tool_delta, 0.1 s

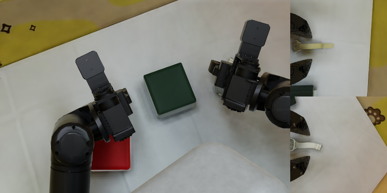R 214 963 292, 12 90 42, 96 1 -29, 49. L -96 967 211, -15 93 34, 90 -1 44, 49. Camera 1013, 0 97 22, 100 0 0

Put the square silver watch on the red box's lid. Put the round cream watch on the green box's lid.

R488499527498499503499 L493495525501499500501
